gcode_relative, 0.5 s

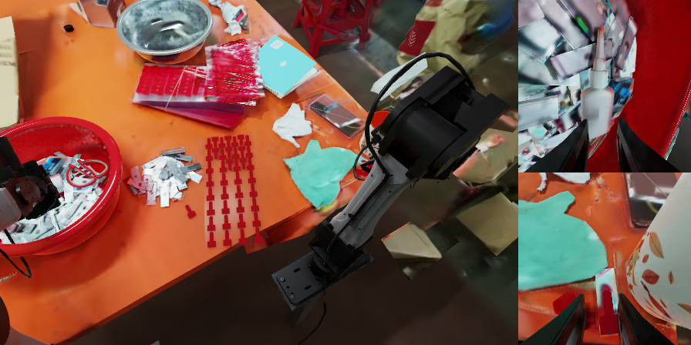R 155 -482 20, 69 16 -70, 20 -98 -2, 31. L 436 224 82, 67 3 -74, 74 3 67, 29. Camera -117 -1 706, 47 -27 -84, -49 -87 1

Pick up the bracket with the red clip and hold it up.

T1 G91 G1 X-0.2 Y-1.1 Z-3.2 A0.0 B0.0 C0.0 S30.7
T2 G91 G1 X0.7 Y-0.2 Z-0.4 A0.0 B0.2 C0.0 S29.0
